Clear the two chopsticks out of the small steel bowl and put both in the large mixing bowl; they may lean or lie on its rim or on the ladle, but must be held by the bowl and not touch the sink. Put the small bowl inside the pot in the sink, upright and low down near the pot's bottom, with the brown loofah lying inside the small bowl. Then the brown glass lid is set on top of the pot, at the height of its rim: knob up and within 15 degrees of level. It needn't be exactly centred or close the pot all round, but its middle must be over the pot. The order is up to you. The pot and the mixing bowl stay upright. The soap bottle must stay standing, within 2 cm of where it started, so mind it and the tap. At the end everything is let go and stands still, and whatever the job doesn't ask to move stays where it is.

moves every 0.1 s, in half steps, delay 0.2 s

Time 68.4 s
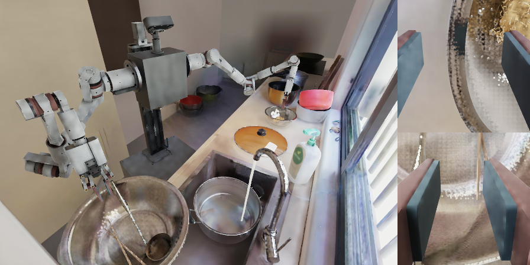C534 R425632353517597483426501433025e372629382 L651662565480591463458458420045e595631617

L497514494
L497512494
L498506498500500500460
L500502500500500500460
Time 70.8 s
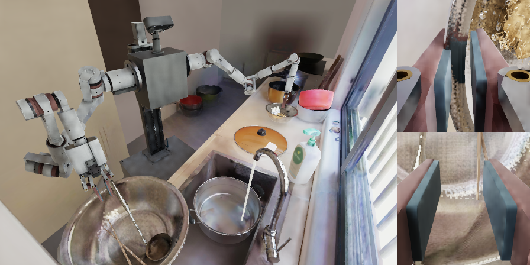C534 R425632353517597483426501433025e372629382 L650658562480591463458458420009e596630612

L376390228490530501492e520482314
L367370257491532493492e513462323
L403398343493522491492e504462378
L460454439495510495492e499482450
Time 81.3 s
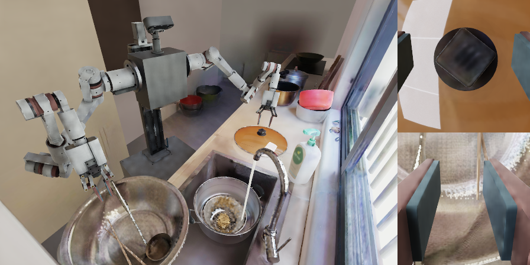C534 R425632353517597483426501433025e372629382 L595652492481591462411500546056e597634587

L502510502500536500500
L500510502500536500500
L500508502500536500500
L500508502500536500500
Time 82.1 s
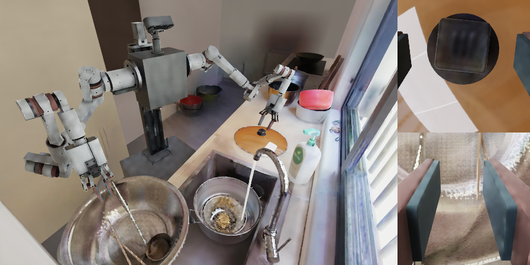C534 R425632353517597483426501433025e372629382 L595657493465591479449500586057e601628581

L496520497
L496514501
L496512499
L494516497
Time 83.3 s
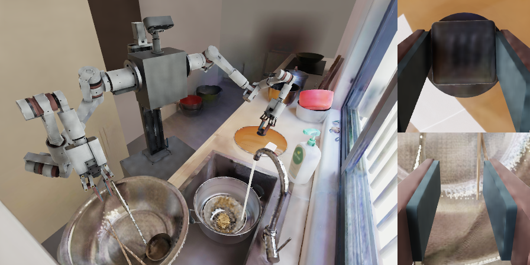C534 R425632353517597483426501433025e372629382 L594662492463591483460501592036e600628579

L500480500
L500476500
L500474498498502500468
L500474498498502500468
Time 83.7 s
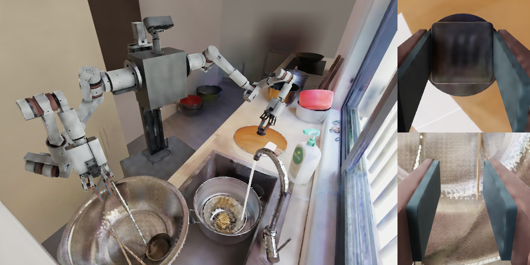C534 R425632353517597483426501433025e372629382 L594661493462591484458499591033e600628578

L502474498498502500468
L502484498
L502494498
hold
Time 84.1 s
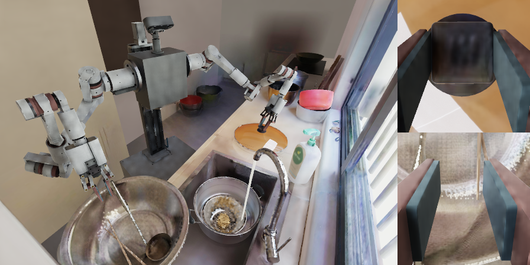C534 R425632353517597483426501433025e372629382 L594656493462591484459499591033e601626577

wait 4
L484498472e497496476
L446496398500496502490e490484421
L398488326501492504490e474466364
L365476298502494500490e460448336
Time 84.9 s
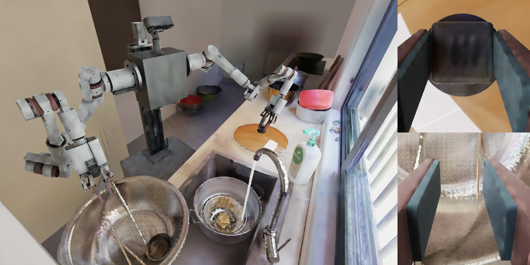C534 R425632353517597483426501433025e372629382 L591656487462591483458499591033e600624572

L368470322501496494490e454438349
L406476385499498494490e463452400
L460488457e483480460
L493498493
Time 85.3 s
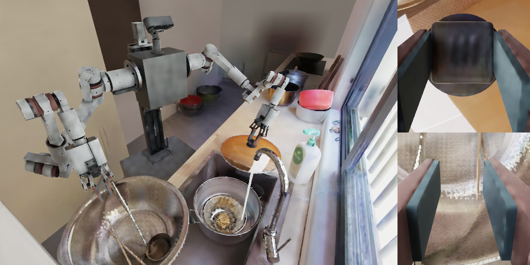C534 R425632353517597483426501433025e372629382 L567651451463591481453499588033e594615545

hold
hold
hold
L490504471500492500490e487498479
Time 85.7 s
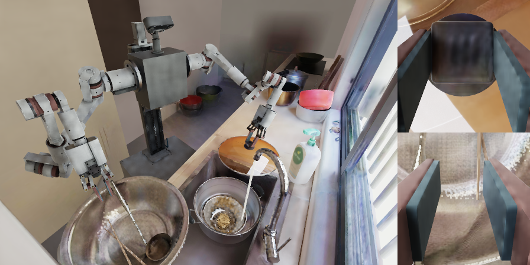C534 R425632353517597483426501433025e372629382 L564651448465592481453500588033e591613539

L461514402502474502490e453494436
L420520333501456504490e411488389
L385522297500448502490e376480367
L368518306498450500490e360468371
L373510347496460499490e372466400
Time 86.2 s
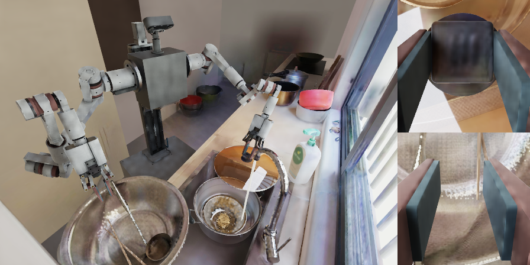C534 R425632353517597483426501433025e372629382 L555655422470591473432499573033e579612526

L409502409498478498490e412474441
L459498467500494498490e460486475
L491498493
hold
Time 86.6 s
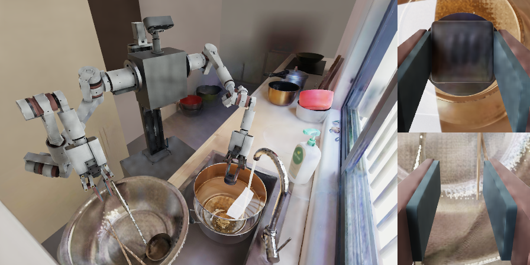C534 R425632353517597483426501433025e372629382 L533656396477591465416500554033e558607508

hold
hold
hold
L496510499
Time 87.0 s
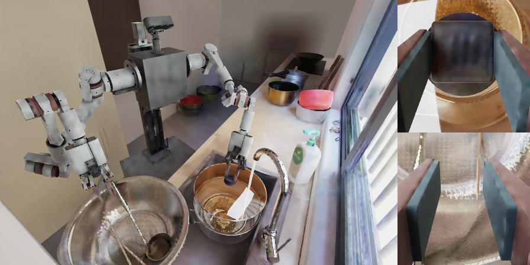C534 R425632353517597483426501433025e372629382 L534656395478591465416500554033e557606507

L494520499
L494524501
L496526501
L498526498
L498526500e509504505
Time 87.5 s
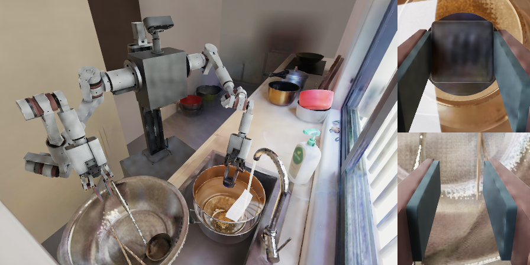C534 R425632353517597483426501433025e372629382 L532660395478591465416500554033e557608508

L498526500e511504507
L502526502
L502526502
L500526502
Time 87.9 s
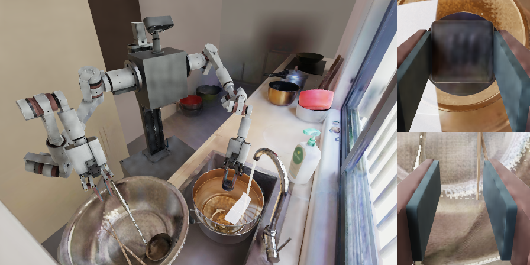C534 R425632353517597483426501433025e372629382 L532665395478591465416500554033e557609508

L500526500
L500526500
L500526500
L498526500
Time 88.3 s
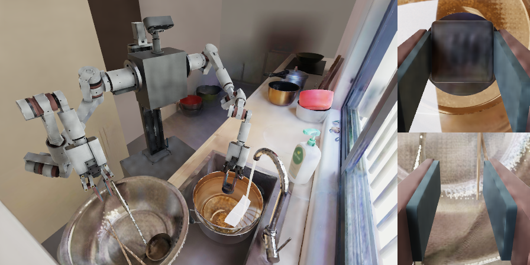C534 R425632353517597483426501433025e372629382 L532671395478591465416500554033e557612509

L498526500
L498526502
L500514502
L500514500
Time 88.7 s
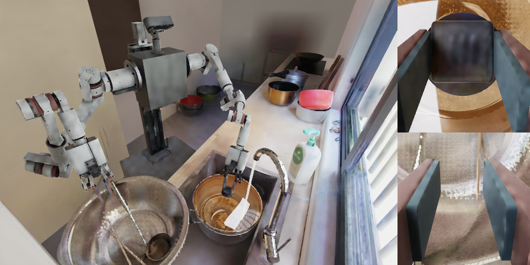C534 R425632353517597483426501433025e372629382 L532676395478591465416500554033e556614509

L500518498
L498516500
L498514502
L500514500
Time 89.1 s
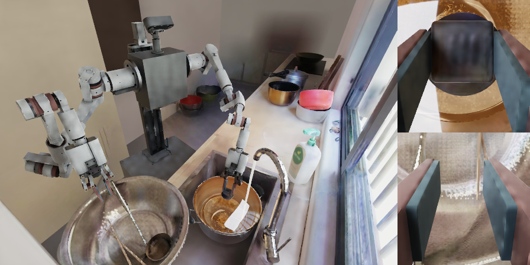C534 R425632353517597483426501433025e372629382 L532679395478591465416500554033e556616510

L500510500
L500508500
L498510500
L498512500
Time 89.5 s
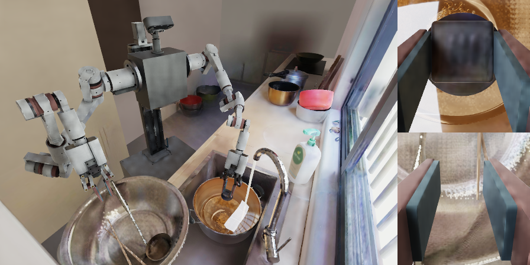C534 R425632353517597483426501433025e372629382 L532681395478591465416500554033e555616510

L500506500500500502518
L500502502500502502518
L500504502500500500516
L500502500500500500505
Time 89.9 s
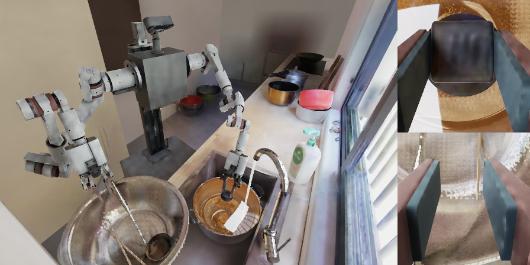C534 R425632353517597483426501433025e372629382 L532682394477591464416500554039e555617510

hold
hold
hold
L503496504500500500530
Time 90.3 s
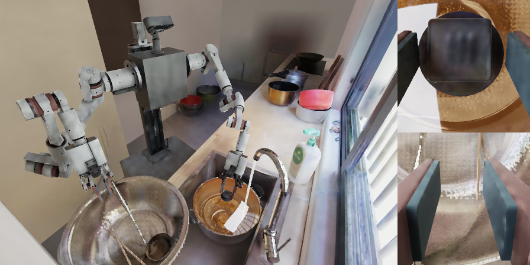C534 R425632353517597483426501433025e372629382 L532682394477591464416500554049e555617510

L503488506500500500530
L503484506500500500521
L505484505500500500506
L505484505
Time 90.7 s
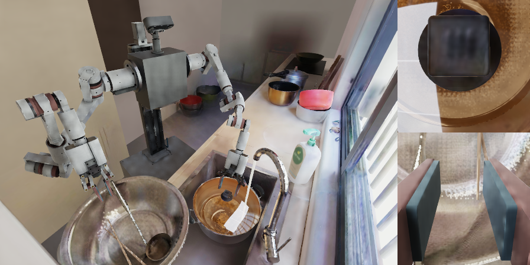C534 R425632353517597483426501433025e372629382 L532681395477591464416500555075e556617510

L505484505
L502490502
hold
hold
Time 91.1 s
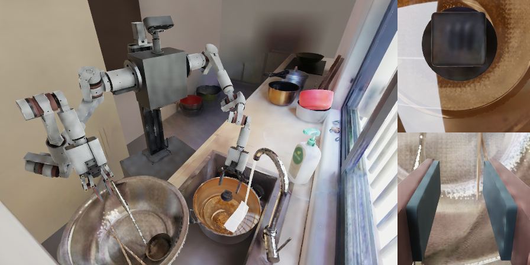C534 R425632353517597483426501433025e372629382 L533678396477591464416500555077e557617511

hold
L499494504e504502503
L496474513e513502508
L493448523499498504500e526502515
L491428538e535500522
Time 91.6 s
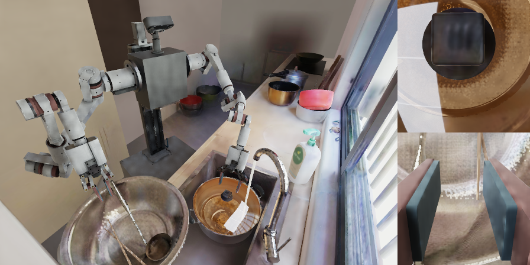C534 R425632353517597483426501433025e372629382 L532676397477591464416500554077e559617512

L493416553498500502500e542498527
L493410568e546496530
L494412577e547496532
L497418585e545494532
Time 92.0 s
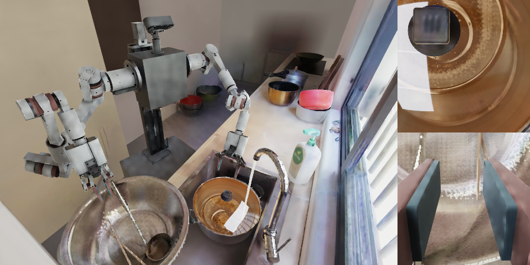C534 R425632353517597483426501433025e372629382 L530660407475590464416498554077e566617516

L501428585500502498500e542494531
L502444578501502496500e534494526
L502460562e525494521
L503476536499500496500e516498514
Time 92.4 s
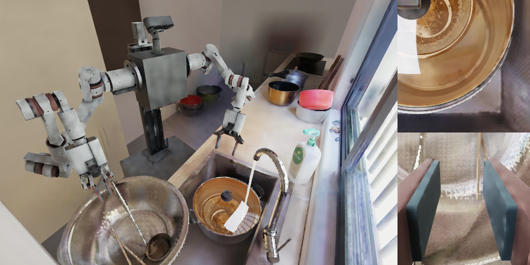C534 R425632353517597483426501433025e372629382 L529644424476590464416499554077e575616523

L504492514e507500505
hold
hold
hold
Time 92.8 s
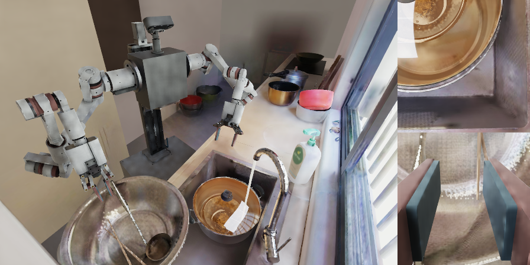C534 R425632353517597483426501433025e372629382 L529640431477591464416500554077e578615525

hold
hold
hold
hold
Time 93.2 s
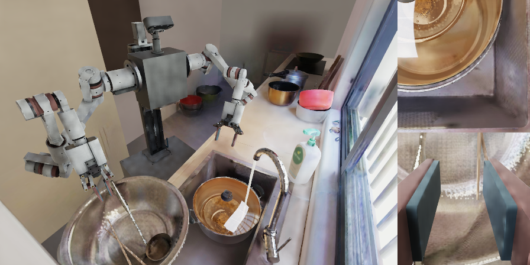C534 R425632353517597483426501433025e372629382 L529640431477591464416500554077e578615525

hold
hold
hold
hold
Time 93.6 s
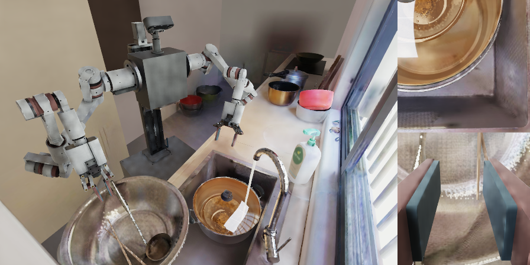C534 R425632353517597483426501433025e372629382 L529640431477591464416500554077e578615525

hold
hold
hold
